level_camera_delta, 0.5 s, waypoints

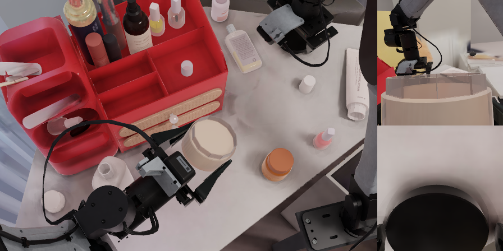R 232 813 515, 1 100 -1, -59 2 81, 97. L 29 652 207, 77 -7 63, 64 9 -77, 79. Camera 829, 0 94 35, 100 0 0

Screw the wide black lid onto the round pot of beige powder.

R501502498500500500458 L500500500500500500459
